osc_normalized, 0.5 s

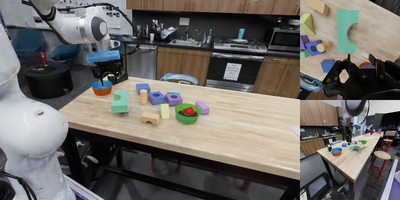R 479 132 122, 5 -9 -99, -57 82 -10, 66. Camera -141 -401 478, 78 38 -49, 45 -89 2

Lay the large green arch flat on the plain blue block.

[-0.058, -0.319, 0.011, 0.069, 0.042, -0.071, -0.49]
